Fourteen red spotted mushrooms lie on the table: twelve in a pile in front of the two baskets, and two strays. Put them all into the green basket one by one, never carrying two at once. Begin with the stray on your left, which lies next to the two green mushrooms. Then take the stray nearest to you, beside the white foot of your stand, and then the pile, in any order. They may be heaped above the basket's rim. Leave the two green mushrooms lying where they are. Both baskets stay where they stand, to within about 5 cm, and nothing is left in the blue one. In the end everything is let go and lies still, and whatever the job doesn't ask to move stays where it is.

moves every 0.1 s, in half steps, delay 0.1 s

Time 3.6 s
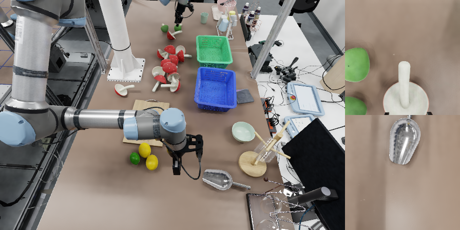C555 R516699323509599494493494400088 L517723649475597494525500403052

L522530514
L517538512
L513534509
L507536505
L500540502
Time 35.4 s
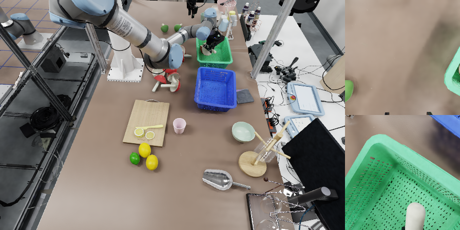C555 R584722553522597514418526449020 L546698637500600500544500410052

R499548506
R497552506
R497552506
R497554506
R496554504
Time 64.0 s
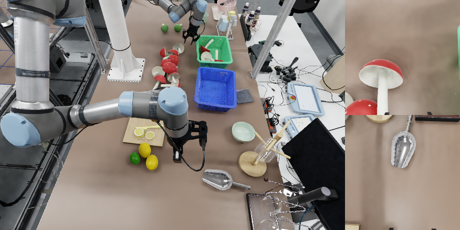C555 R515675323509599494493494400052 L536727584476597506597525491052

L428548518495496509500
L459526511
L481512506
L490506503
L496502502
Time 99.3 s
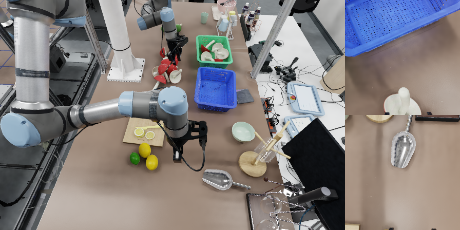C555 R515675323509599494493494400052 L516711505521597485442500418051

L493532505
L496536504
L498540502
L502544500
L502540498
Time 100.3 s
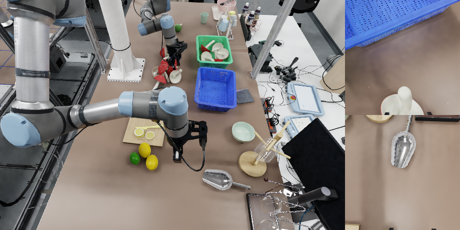C555 R515675323509599494493494400052 L516722505521597485442500418051

L507542495
L509546495
L507540495
L507542495
L509542495
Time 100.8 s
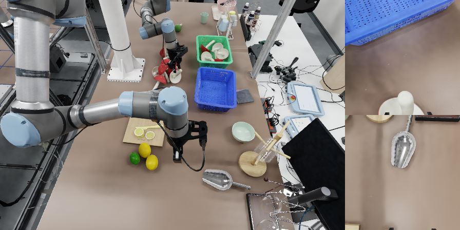C555 R515675323509599494493494400052 L517728505521597485443500418051

L509546493
L509540493
L507536493
L507532491
L505522491500498500460
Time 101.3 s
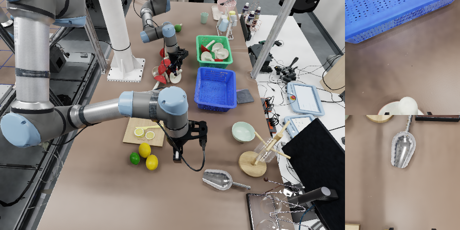C555 R515675323509599494493494400052 L518734504521597485443500418051

L503516494500498500460
L503510494500498500460
L502506496
L502502496500498500460
L502502496500500500472
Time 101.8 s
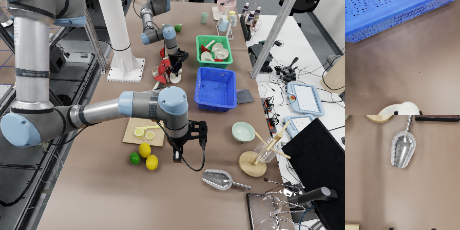C555 R515675323509599494493494400052 L519737504521597486443500418024

L500494496500500500479
L500486496500500500479
L500474496500500500479
L500462498
L502454498
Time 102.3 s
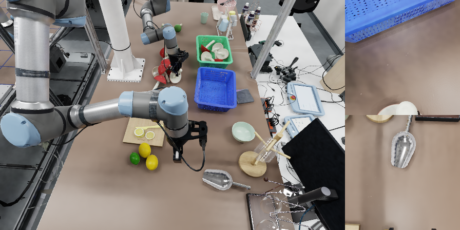C555 R515675323509599494493494400052 L519736504521597486443500418020

L502450498
L504448498
L504446498
L504446498
L504446498
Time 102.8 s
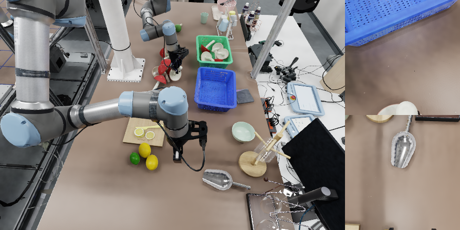C555 R515675323509599494493494400052 L519729504521597486443500418020

L502446500
L502446500
L502448500
L502460498
L504472498
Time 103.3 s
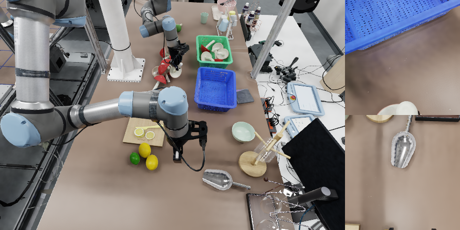C555 R515675323509599494493494400052 L519722504521597486443500418020

L504482498
L504488498
L502492500
L502494500
L502496500
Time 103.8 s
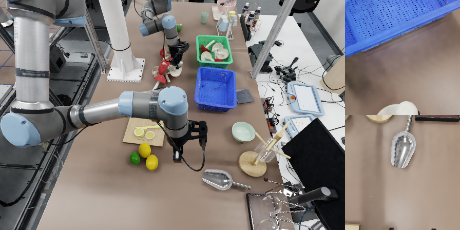C555 R515675323509599494493494400052 L519719503521597486443500418020

hold
hold
hold
hold
hold
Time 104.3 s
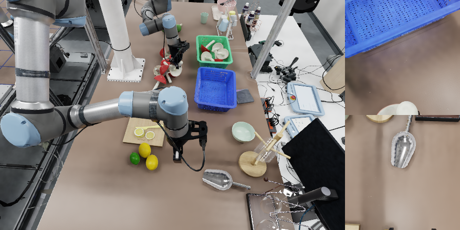C555 R515675323509599494493494400052 L519719503521597486443500418020

hold
L513498509500494502490
L552494532501478506490
L604484566504452514490
L662468610506424521490
L706446647507396527490
L671452625505412524490
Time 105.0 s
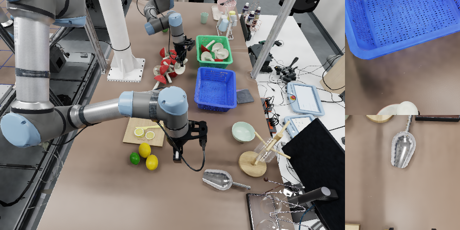C555 R515675323509599494493494400052 L530717510518598490458499409020

L684432646505400526490
L685414656503392526490
L645428624503412522490
L646416630501408522490
L628416618498414518490
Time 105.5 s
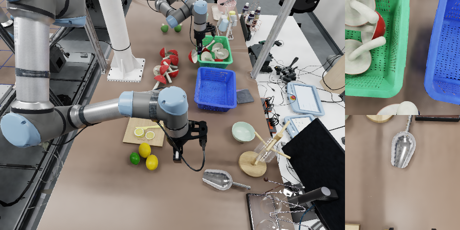C555 R515675323509599494493494400052 L557707531508600499508499400020

L604426601498428516490
L575446572499448510490
L545466545499468506490
L523482524500482504490
L512492513500490502490
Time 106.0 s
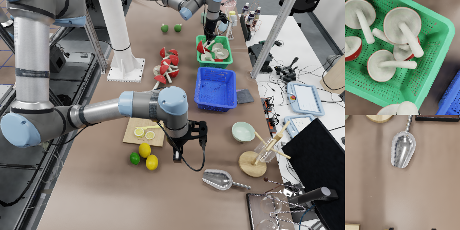C555 R515675323509599494493494400052 L571697544501600500540500408020

L505498507
L502500504
hold
hold
hold
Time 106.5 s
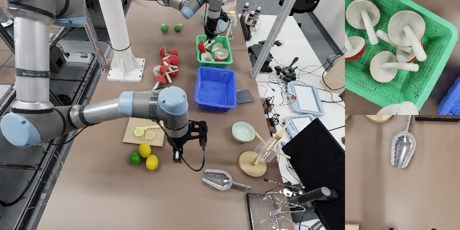C555 R515675323509599494493494400052 L572696546500600500543500410020

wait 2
L506510503500508502490
L513518507499516506490
L519526510499522508490
L525530511497526510490
L526534513497528510490
L526536513497530510490
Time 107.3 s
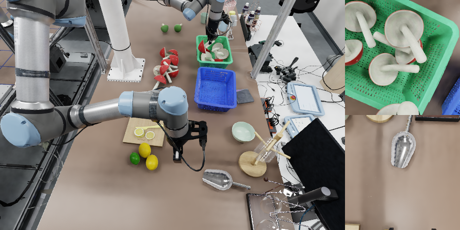C555 R515675323509599494493494400052 L574699547497600500536501407020

L526538513497530512490
L524540513497530512490
L523540511497530512490
L521542510495530513490
L519542510495532511490
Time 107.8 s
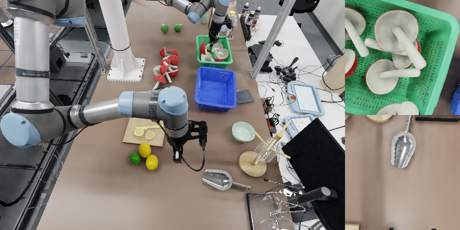C555 R515675323509599494493494400052 L578705549490600500522502402020

L517542510495530511490
L515544508497528510490
L515544508497522508490
L513546507499520508490
L513546507499516506490
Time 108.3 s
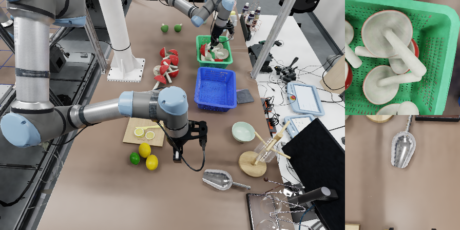C555 R515675323509599494493494400052 L580712550485599500507501400020

L511546505498512504490
L508548503498508502490
L504550502
L502544498
L500540498
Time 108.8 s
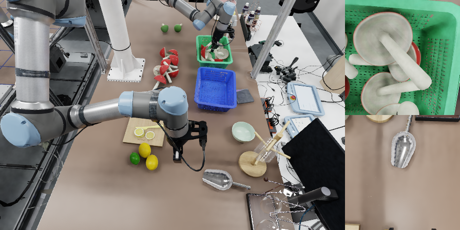C555 R515675323509599494493494400052 L582719551483599500502500400020

L500538498
L498536498
L498536498
L498534498
L498532496
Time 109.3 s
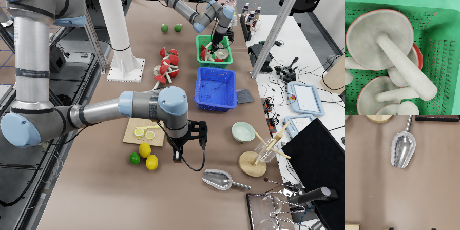C555 R515675323509599494493494400052 L583724552483598500501500400020

L498524496500502500532
L498516496500502500532
L498508496500502500532
L498504496500500500532
L498492496500500500528
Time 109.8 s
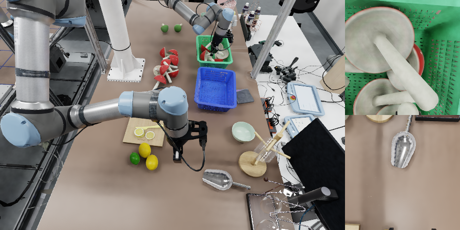C555 R515675323509599494493494400052 L583727552483598500501500400031

L498482498500500500513
L498470498
L498460496
L500454498
L500450498
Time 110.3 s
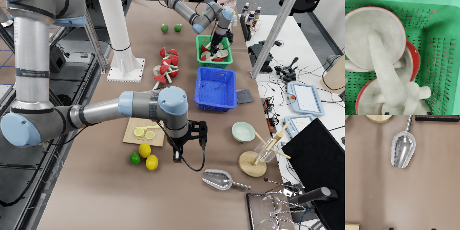C555 R515675323509599494493494400052 L582725551483598500501500400051

L496450496
L491450495
L489454493
L491466495
L494478499
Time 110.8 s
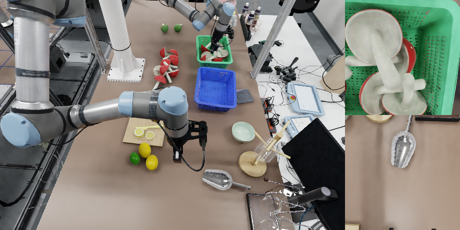C555 R515675323509599494493494400052 L581718550483598500501500400051

L498486502
L500492504
L502496504
L503498506
L503498506
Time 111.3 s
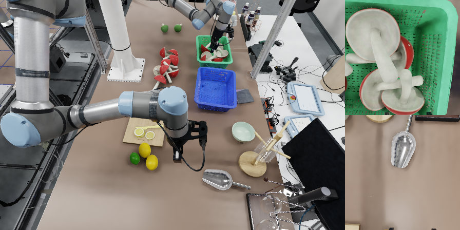C555 R515675323509599494493494400052 L580716549483598500501500400051

L500500504
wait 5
L495500494
L482502482502496500500
L459504462504488500500
L432506437506482499500
